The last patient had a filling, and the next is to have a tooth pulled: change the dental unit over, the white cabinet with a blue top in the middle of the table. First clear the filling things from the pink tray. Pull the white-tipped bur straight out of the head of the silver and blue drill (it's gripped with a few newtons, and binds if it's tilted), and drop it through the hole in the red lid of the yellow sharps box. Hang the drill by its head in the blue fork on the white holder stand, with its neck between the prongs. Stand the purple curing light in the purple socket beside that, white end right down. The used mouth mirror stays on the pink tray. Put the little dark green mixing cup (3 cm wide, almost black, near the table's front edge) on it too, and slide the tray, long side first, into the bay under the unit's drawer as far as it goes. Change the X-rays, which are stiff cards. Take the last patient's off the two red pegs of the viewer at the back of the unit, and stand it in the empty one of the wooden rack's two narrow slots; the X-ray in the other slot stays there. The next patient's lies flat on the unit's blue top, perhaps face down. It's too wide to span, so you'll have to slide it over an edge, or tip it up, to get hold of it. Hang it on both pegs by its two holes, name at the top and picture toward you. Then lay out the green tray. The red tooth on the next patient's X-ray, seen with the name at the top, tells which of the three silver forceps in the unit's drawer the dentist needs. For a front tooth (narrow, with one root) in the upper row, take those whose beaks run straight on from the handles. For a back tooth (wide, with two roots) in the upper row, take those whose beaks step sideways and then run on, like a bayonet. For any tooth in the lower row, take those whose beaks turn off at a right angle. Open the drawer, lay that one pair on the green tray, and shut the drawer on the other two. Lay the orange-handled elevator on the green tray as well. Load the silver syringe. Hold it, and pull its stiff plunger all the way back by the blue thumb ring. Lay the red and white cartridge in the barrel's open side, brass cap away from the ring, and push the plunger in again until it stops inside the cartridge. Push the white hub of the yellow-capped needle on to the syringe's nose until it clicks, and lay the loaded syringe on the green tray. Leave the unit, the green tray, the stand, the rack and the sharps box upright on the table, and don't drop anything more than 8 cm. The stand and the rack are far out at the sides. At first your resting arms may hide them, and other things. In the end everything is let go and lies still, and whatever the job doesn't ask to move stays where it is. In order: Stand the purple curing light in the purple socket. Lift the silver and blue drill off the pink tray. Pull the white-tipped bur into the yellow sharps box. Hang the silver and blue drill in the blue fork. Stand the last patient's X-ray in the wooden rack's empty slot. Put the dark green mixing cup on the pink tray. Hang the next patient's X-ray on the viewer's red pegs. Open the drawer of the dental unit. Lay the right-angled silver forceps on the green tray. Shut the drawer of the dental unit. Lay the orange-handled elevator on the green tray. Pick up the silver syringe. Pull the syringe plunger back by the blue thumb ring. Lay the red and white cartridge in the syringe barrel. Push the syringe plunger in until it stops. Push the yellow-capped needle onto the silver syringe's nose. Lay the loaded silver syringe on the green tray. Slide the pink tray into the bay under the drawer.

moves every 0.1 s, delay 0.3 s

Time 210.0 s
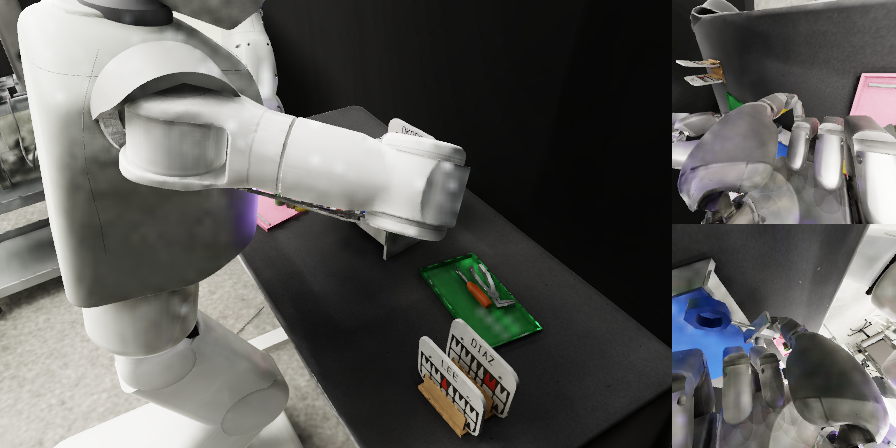C539 R507678474488599500467496406015e521592378 L475681483498581442528556578000e443561530

L498500500
L496500501
L495497504500500501514
L495494507500500501512
L499486511500500500519
L503479514500500500512
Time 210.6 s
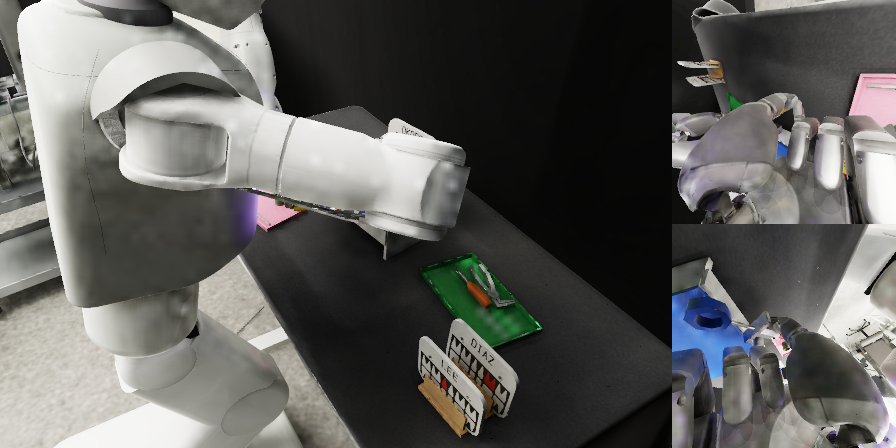C539 R507678474488599500467496406015e521592378 L474680484498581442528556578002e442560531

L521477516500499500506
L536478516
L528486507
L515494498
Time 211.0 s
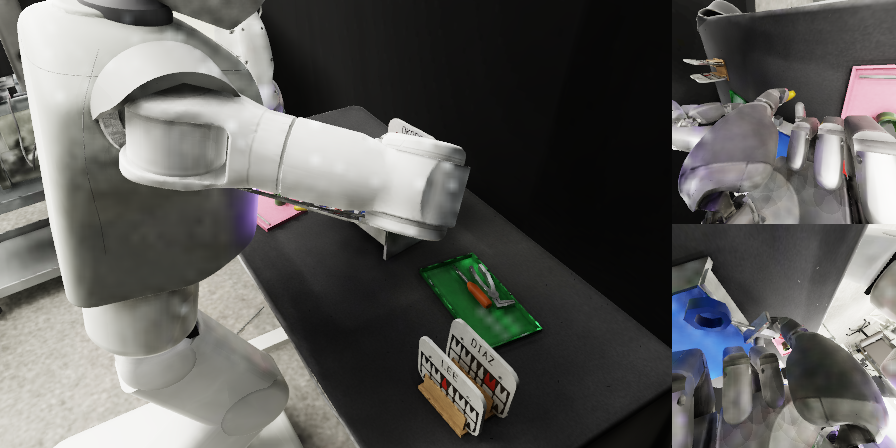C539 R507678474488599501467496406015e521592378 L476673489498581442528556578021e438554532

L506498498
hold
hold
hold
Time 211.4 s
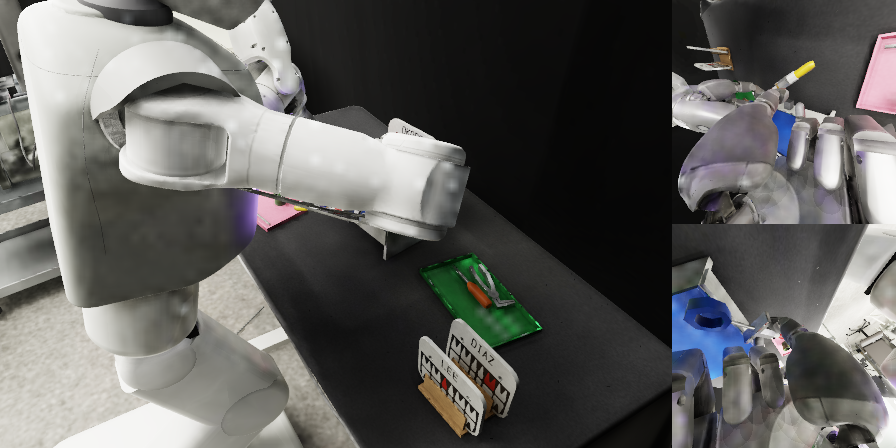C539 R507678474488599501467496406015e521592378 L486668491499581442528556578021e438550530

L493505510502502499512
L488508520503503497512
L484511527503504495505
L481513533503505494500
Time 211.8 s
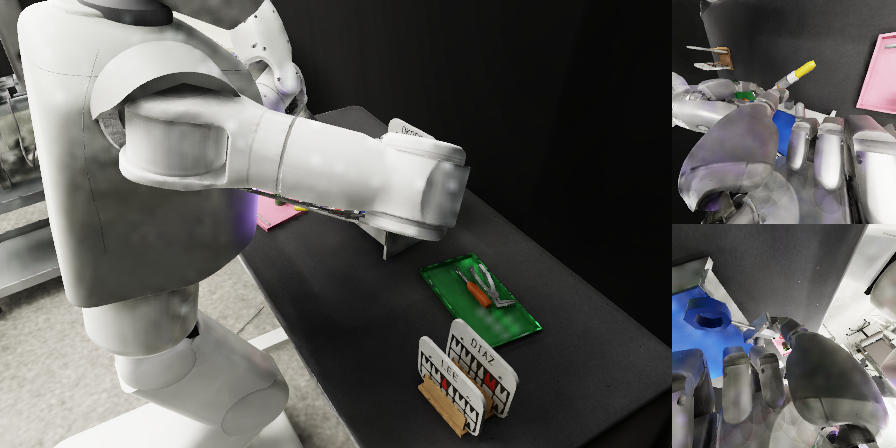C539 R507678474488599501467496406015e521592378 L485668492498582442529556578024e437550531

L485510526502503495500
L490507518502502496500
L495504509
L499501502
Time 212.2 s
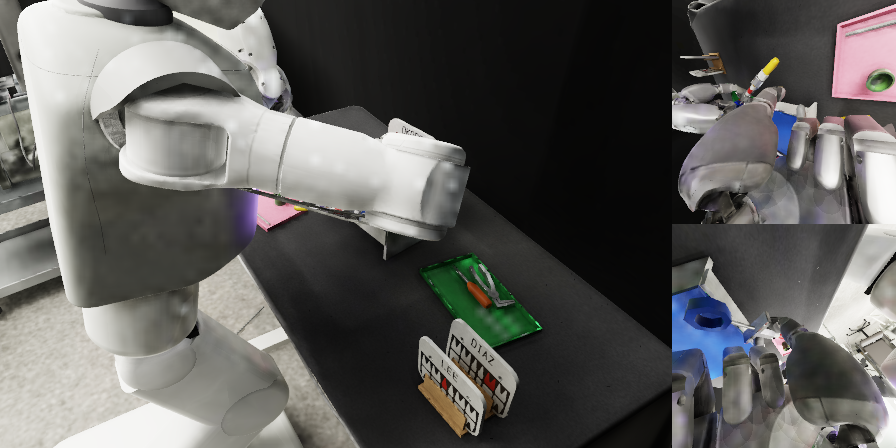C539 R507678474488599501467496406015e521592378 L478673504501584446538550578032e434551534

hold
hold
L502499487498498500491
L505499473496497500491
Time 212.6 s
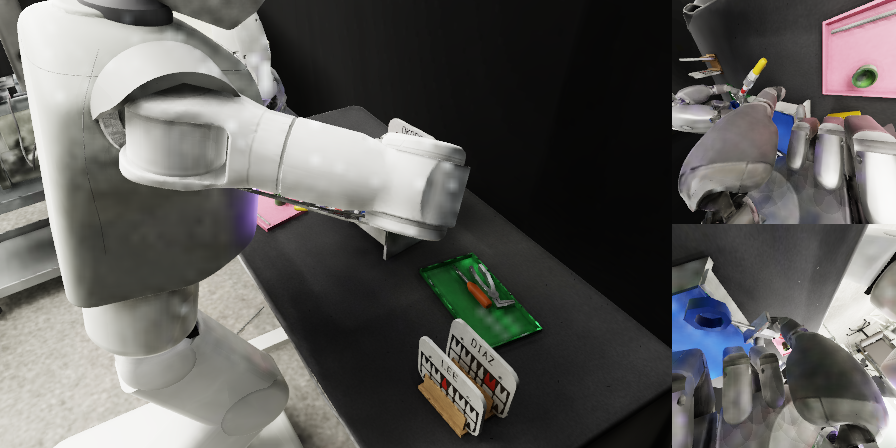C539 R507678474488599501467496406015e521592378 L476675507502585447540548578032e432552535

L505500463494496500500
L506499457493495500500
L504506466495497500500
L502514477498499500500
L501516483
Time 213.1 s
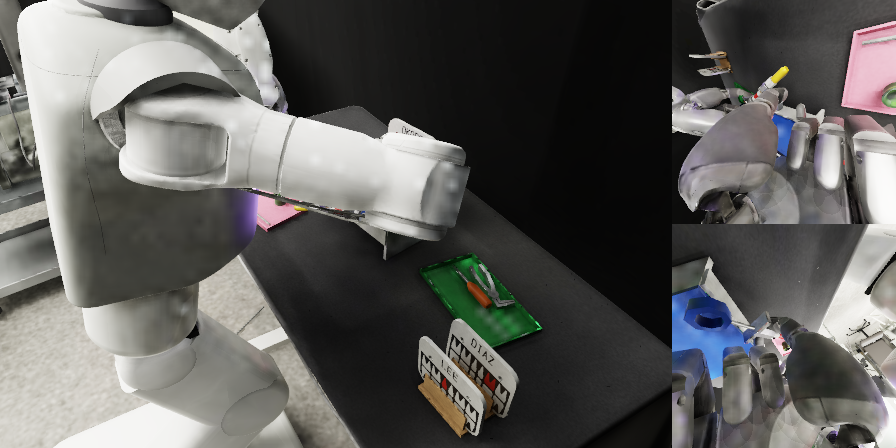C539 R507678474488599501467496406015e521592378 L479674494506581442536553577025e435556535

L500516486
L499509492
L499502498
hold
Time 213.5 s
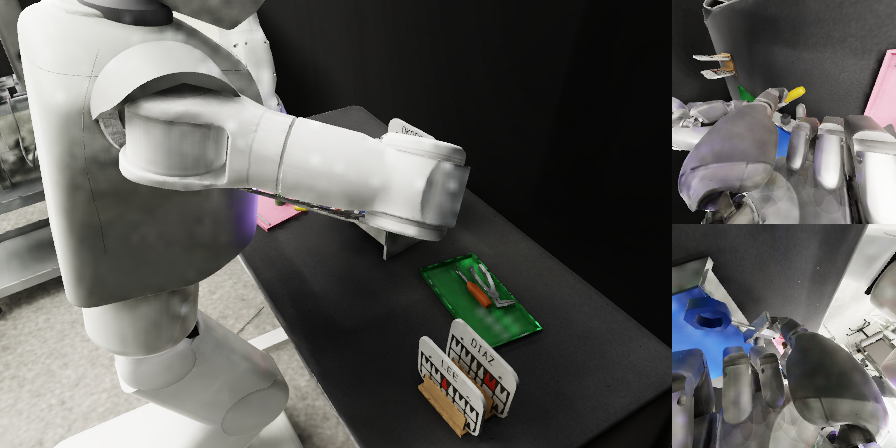C539 R507678474488599501467496406015e521592378 L480678485507579439535555576025e439562534

hold
L500500500499500501485
L500500500499500501485
hold
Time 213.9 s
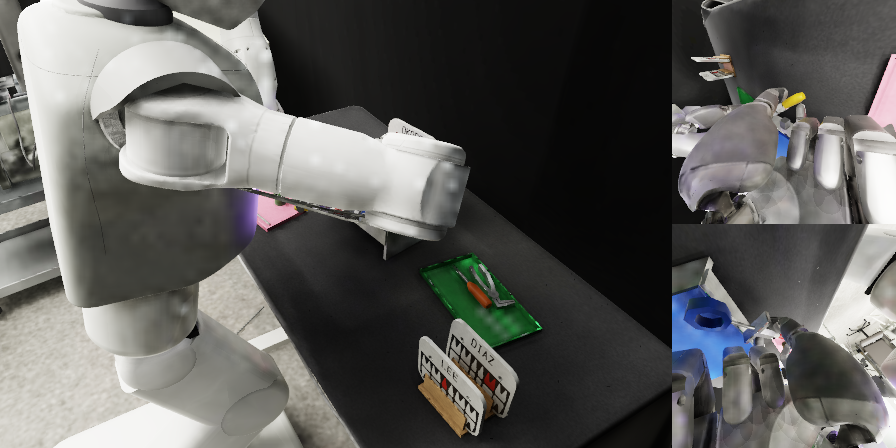C539 R507678474488599501467496406015e521592378 L480680483507579439535555576025e441565533

hold
hold
hold
hold
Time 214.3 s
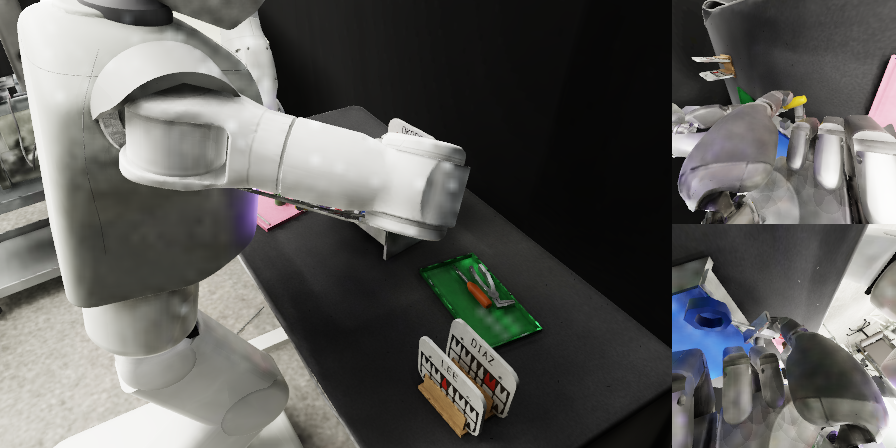C539 R507678474488599501467496406015e521592378 L480680483507579439535556575010e441564533

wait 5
L499500499501497502500
L499499499502495504500
L499499500502495505500
L498499500502495505500
L497500500501497503500
L497500501
L494500502
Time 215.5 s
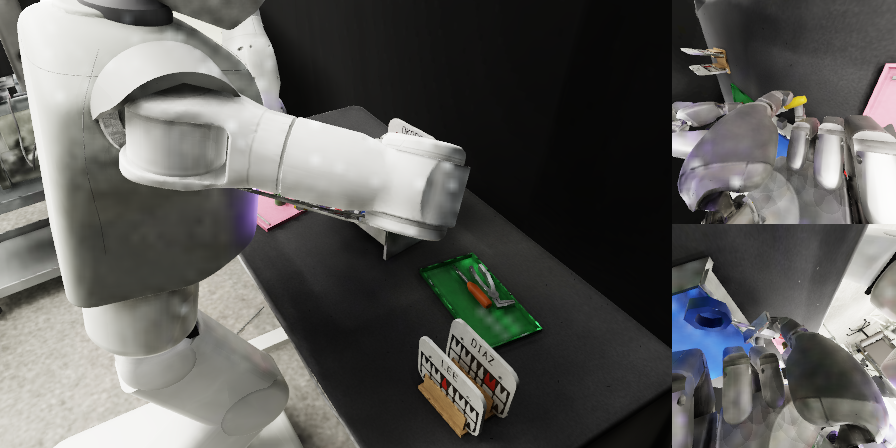C539 R507678474488599501467496406015e521592378 L480680483506580441526556579010e442564532

L493501503
L494500502
L495500502
L498500501
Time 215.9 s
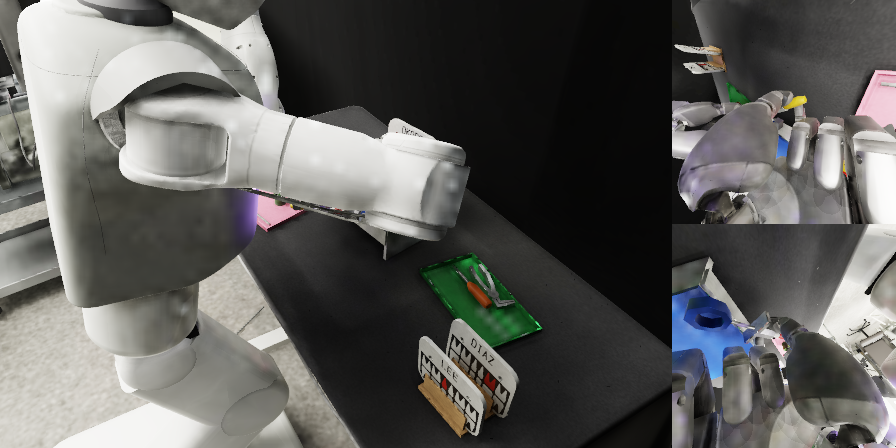C539 R507678474488599501467496406015e521592378 L478680484505581441523556579010e441563532

hold
hold
hold
L502500500
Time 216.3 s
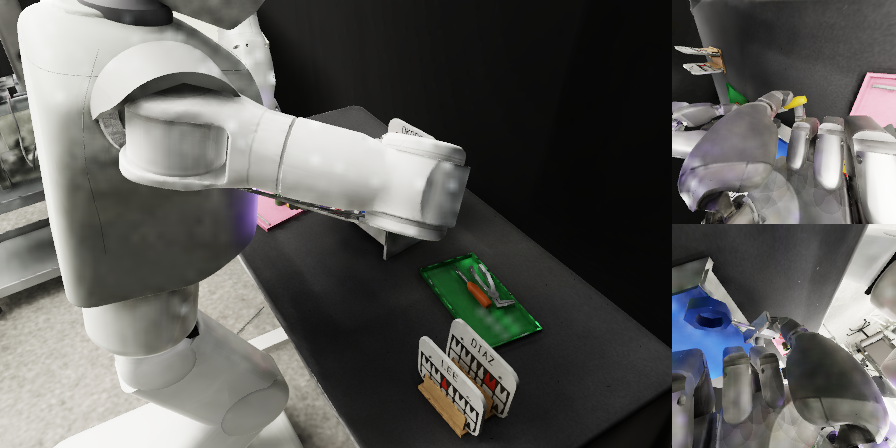C539 R507678474488599501467496406015e521592378 L476680484505581441523556579010e441563533

L503499500
L503499499
L502500499
L502500499
L503500499
hold
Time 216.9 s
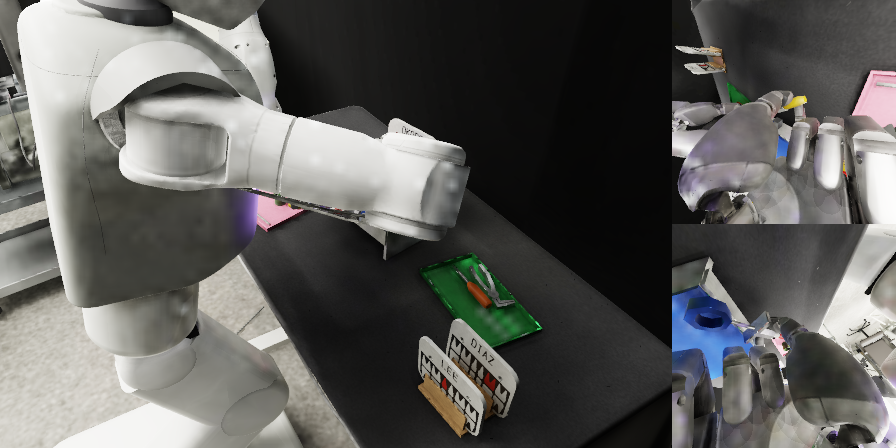C539 R507678474488599501467496406015e521592378 L477680484506581441524556579010e441563533

L501500500
L502500499
L502500499
L503500500
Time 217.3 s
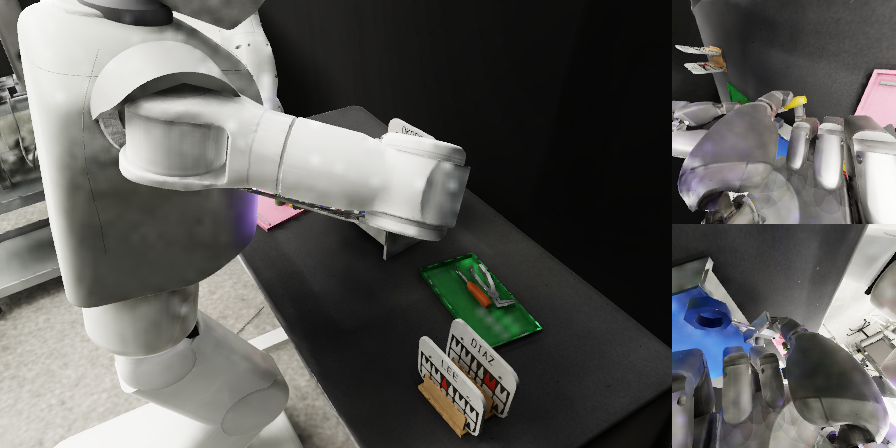C539 R507678474488599501467496406015e521592378 L478680484505581441524556579010e441563532

L503500499
L503500499
L503500499
hold
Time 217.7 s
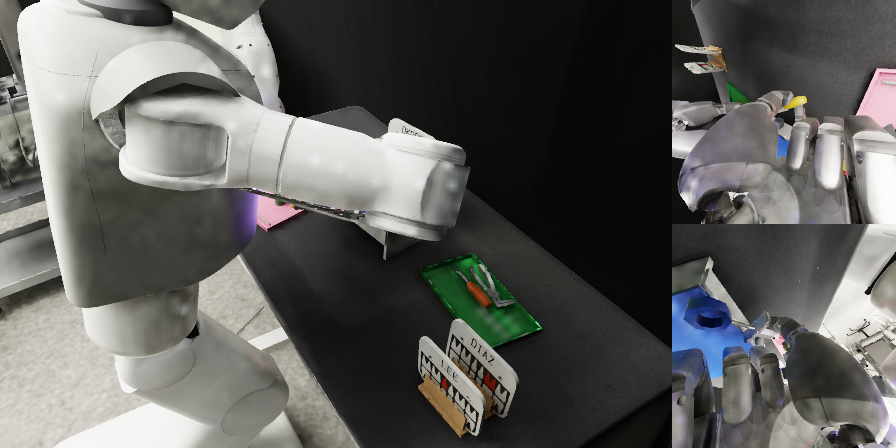C539 R507678474488599501467496406015e521592378 L479680483505581441523556579010e442563532

hold
hold
hold
L501500500
